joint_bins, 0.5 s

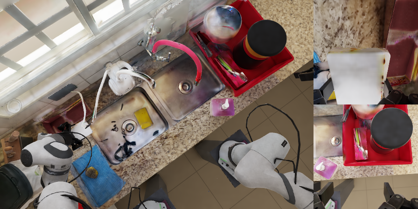R joints 9 -67 -41 -130 -34 88 -17, 201 -591 462, 26 -2 -97, -9 -100 0, 88. L joints 26 22 -14 -122 -27 143 -54, 582 342 97, 13 -34 -93, 99 -1 15, 86. Camera 318 16 1214, 13 -9 -99, -58 -82 0

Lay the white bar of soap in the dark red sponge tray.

128 128 128 128 128 128 128 254 112 157 134 170 137 120 109 203
